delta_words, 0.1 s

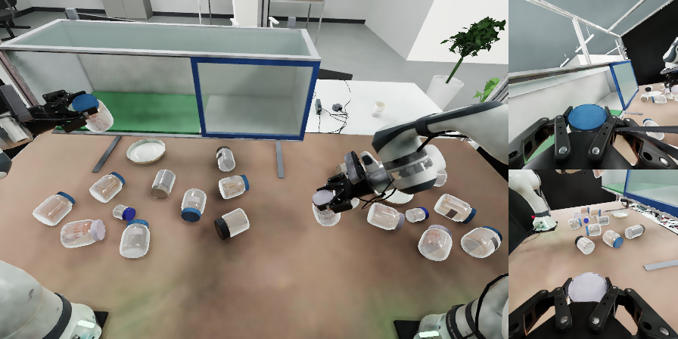R 243 640 505, -75 66 8, 15 5 99, 72. L -501 394 677, 74 -6 66, 64 32 -69, 70. Camera 822, 2 71 71, 100 -3 0

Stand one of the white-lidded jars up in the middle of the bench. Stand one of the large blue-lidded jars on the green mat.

R left 26 up 2 away 23 tipaway 1 tipleft 3 close 11 L left 29 down 13 away 46 tipnear 2 ccw 5 close 13
